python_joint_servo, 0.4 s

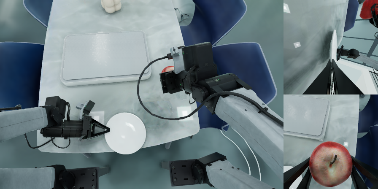R joints 14 71 46 -28 0 0, 319 -152 132, 59 15 -79, 24 -97 0, 78. L joints 6 92 25 -37 63 12, 161 97 40, -1 -90 -44, 5 -44 90, 3. Camera 52 -7 611, 39 -6 -92, -7 -100 4
right.servo_j([0.238, 1.242, 0.801, -0.482, -0.001, 0.001])
right.gripper.move(0.078)
left.servo_j([0.109, 1.610, 0.443, -0.642, 1.098, 0.212])
left.gripper.move(0.003)

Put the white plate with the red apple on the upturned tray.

right.gripper.move(0.073)
left.servo_j([0.107, 1.411, 0.548, -0.886, 1.111, 0.450])
left.gripper.move(0.000)
